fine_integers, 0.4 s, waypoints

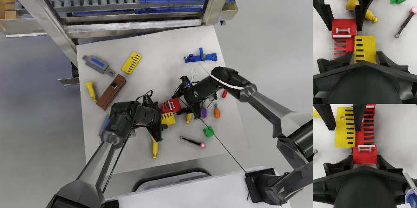R 345 -39 22, -5 55 -84, 100 9 0, 50. L 296 33 44, 1 -45 -89, -100 -8 3, 43. Camera 161 84 750, 27 -6 -96, -19 -98 1
34463,-3943,2205,-17967,-19675,-5381,4991,29556,3289,4419,20385,-18640,4564,4306

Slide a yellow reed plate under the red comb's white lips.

34289,-3883,2195,-17859,-19687,-5243,750,30440,3371,4580,20661,-18557,4932,0
